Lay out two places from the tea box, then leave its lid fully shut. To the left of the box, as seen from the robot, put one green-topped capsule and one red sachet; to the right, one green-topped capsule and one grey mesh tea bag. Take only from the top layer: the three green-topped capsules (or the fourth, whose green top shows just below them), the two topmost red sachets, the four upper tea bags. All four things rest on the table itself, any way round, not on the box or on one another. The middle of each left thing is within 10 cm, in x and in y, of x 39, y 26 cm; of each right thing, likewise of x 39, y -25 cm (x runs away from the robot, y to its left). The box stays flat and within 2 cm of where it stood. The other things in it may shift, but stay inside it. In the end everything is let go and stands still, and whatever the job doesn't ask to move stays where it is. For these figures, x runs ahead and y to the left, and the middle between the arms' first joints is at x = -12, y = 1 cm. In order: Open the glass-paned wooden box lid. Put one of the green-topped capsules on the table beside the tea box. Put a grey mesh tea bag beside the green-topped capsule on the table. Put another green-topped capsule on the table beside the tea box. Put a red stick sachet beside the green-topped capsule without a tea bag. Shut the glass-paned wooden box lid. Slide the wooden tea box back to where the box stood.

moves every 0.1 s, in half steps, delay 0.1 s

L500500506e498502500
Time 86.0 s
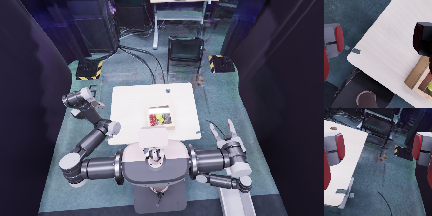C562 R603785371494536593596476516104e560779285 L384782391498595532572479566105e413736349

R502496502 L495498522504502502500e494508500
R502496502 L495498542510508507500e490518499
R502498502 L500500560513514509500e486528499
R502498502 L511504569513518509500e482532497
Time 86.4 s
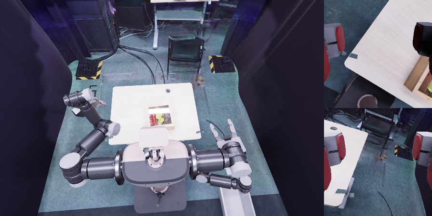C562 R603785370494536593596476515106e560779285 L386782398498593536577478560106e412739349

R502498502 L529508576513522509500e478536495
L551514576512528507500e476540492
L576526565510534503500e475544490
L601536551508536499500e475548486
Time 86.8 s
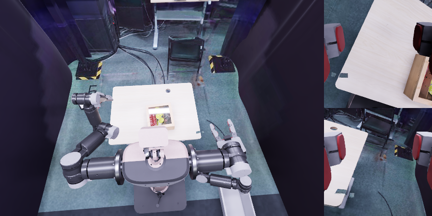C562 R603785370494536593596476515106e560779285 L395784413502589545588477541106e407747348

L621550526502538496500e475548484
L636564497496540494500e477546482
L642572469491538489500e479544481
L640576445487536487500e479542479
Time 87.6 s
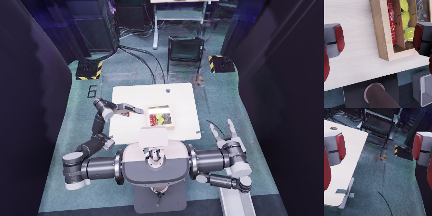C562 R603785370494536593596476515106e560779285 L450809400536590525593464493106e400764340

L531522462492506495500e494510494
L509508487e496504498
hold
L496500504
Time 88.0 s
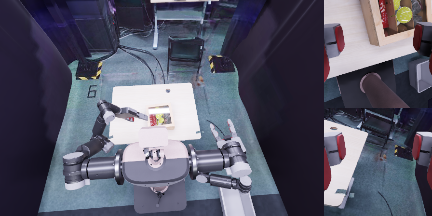C562 R603785370494536593596476515106e560779285 L457813393540590518591461489106e398766338

L496502504
L498500506
L498500504
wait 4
R463520542487468487484 L510510499500500500484
R428542583474436476484 L520520495500500500484
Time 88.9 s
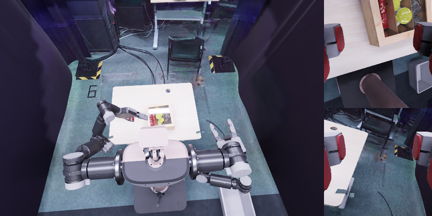C562 R601786372490538592595476520095e566780287 L457813393540589519591461490096e398766338

R418546595472426468500 L522524493
R417544597474424466500e717500651 L524524494
R419540599474424466500 L524526494
R419544599472426468500 L524526494
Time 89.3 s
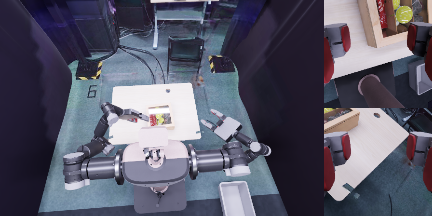C562 R583796392456560567565469570091e606785304 L461818393540590519592461490090e400769336

R420548585470440474500 L522524495
R415550569467454480500 L522524495
R409550540463482490500 L522524493
R410552520458506493500 L524524494
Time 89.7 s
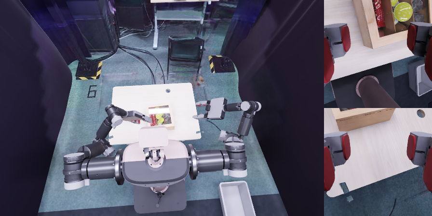C562 R566807409448580531529483594090e618770337 L466823392540590519592461490090e402771334

R404554498456530499500 L524524494
R405556478456550503500 L522524493
R402562461454560505500 L522524493
R403562457452568505500 L522524495
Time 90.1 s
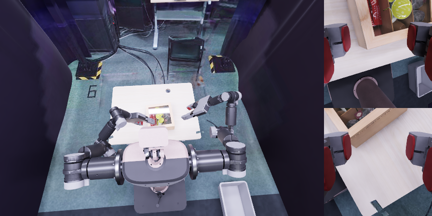C562 R547819407454587516555514583090e603767347 L471828391540590519592461490090e403773332

R399564453452570505500 L524524496e500502498
R401562453452568505500e437518484 L524524494e498502500
R440536472472538502500e476506494 L512514495
R487510491494506500500 L502506498
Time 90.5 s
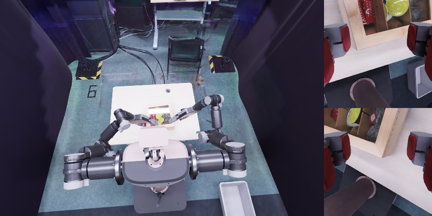C562 R527832398456590507584539538090e588771345 L477832390541589519591461490090e404774331

hold
hold
hold
hold
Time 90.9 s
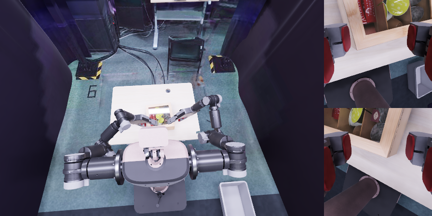C562 R526833398456590506585539536090e587772345 L477832390541589519591461490090e404774331

hold
hold
hold
hold
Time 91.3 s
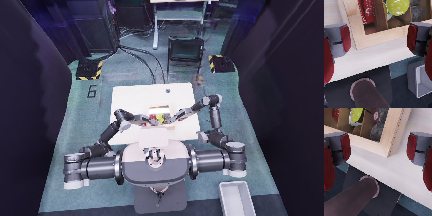C562 R526833398456590506585539536090e587772345 L477832390541589519591461490090e404774331

hold
hold
hold
hold
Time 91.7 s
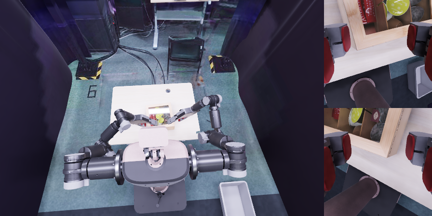C562 R526833398456590506585539536090e587772345 L477832390541589519591461490090e404774331

hold
hold
hold
hold
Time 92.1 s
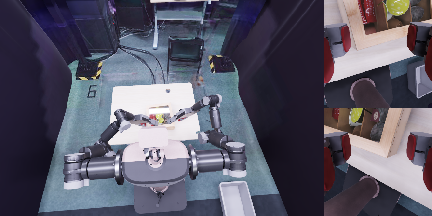C562 R526833398456590506585539536089e587772345 L477832390541589519591461490090e404774331

hold
hold
hold
hold
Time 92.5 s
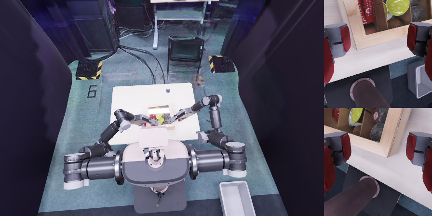C562 R526833398456590506585539536090e587772345 L477832390541589519591461490090e404774331

hold
hold
hold
hold
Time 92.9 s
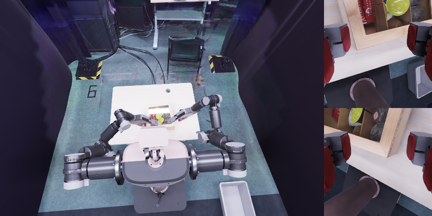C562 R526833398456590506585539536088e587772345 L477832390541589519591461490090e404774331

hold
hold
hold
hold
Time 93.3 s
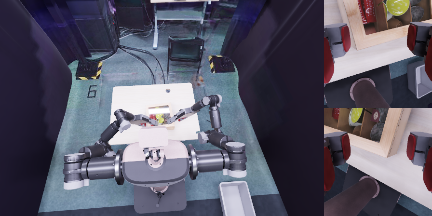C562 R526833398456590506585539536091e587772345 L477832390541589519591461490090e404774331

hold
hold
hold
hold
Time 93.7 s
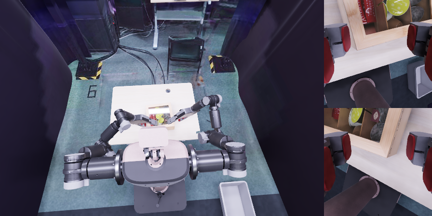C562 R526833398456590506585539536089e587772345 L477832390541589519591461490090e404774331

hold
hold
hold
hold
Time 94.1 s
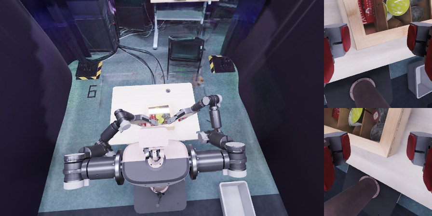C562 R526833398456590506585539536090e587772345 L477832390541589519591461490090e404774331

hold
hold
hold
hold
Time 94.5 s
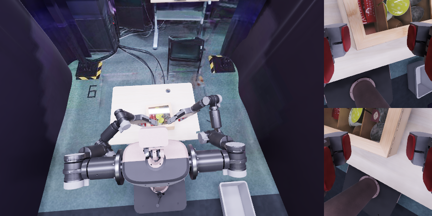C562 R526833398456590506585539536089e587772345 L477832390541589519591461490090e404774331

hold
hold
hold
hold
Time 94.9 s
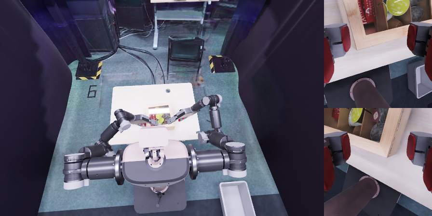C562 R526833398456590506585539536090e587772345 L477832390541589519591461490090e404774331

hold
hold
hold
hold
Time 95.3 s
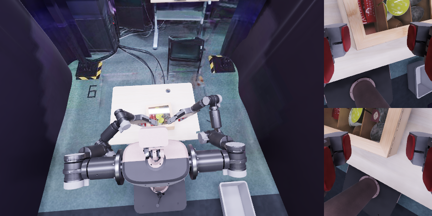C562 R526833398456590506585539536089e587772345 L477832390541589519591461490090e404774331

hold
hold
hold
hold
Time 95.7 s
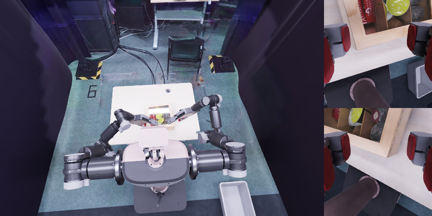C562 R526833398456590506585539536090e587772345 L477832390541589519591461490090e404774331

hold
hold
hold
hold
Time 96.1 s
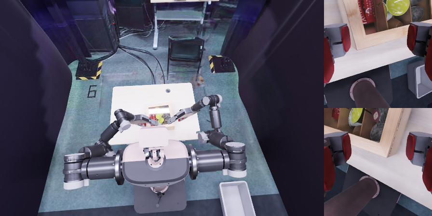C562 R526833398456590506585539536090e587772345 L477832390541589519591461490090e404774331

hold
hold
hold
hold
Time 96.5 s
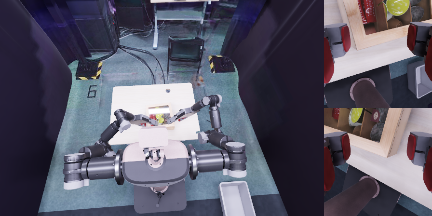C562 R526833398456590506585539536090e587772345 L477832390541589519591461490090e404774331

hold
hold
hold
hold
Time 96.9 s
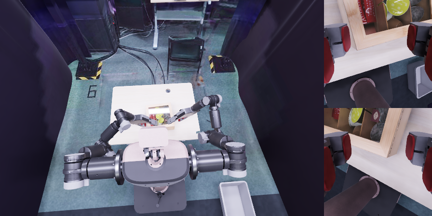C562 R526833398456590506585539536090e587772345 L477832390541589519591461490090e404774331

hold
hold
hold
hold
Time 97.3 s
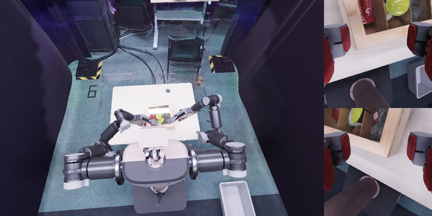C562 R526833398456590506585539536090e587772345 L477832390541589519591461490090e404774331

hold
hold
hold
hold
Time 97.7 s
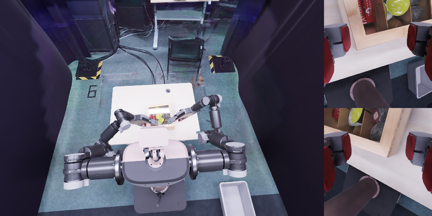C562 R526833398456590506585539536090e587772345 L477832390541589519591461490090e404774331

hold
hold
hold
hold
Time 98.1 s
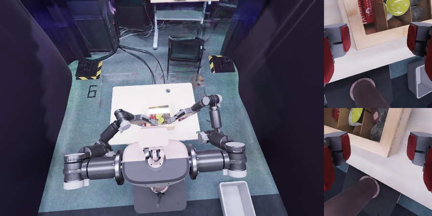C562 R526833398456590506585539536090e587772345 L477832390541589519591461490090e404774331

hold
R490520495 L500520500
R478538493 L500540500
R477544488 L498550498
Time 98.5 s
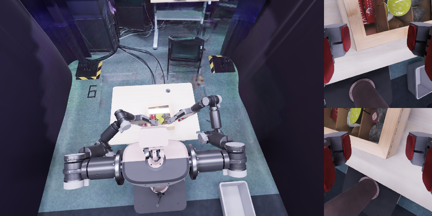C562 R525835398457590507585539535090e587772344 L477835390541589519591460491090e404775330

R475544488500502500500e519516485 L496550498
R479526491e526508498 L504530498
R487510491 L514508501
R484500497 L518498501
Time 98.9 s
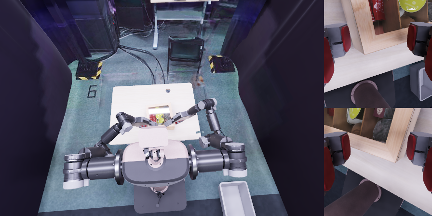C562 R520842395456590507585539535090e589775341 L477843390540590519592461491090e402777327

R486498497 L516498501
R488496497e525490514 L512496501
R490492497e533488518 L510492499
R502488498500498498505 L508484501
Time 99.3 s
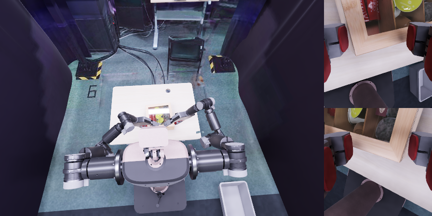C562 R518842394457590506586539534089e590774343 L479843390539590519592462491091e405776328

R498476500 L504476502
R496466506502508502500 L504466506500494498500
R495462512502514502500e523488514 L503460510502488498500
R493460518493526510500e529490512 L503458518497474488500
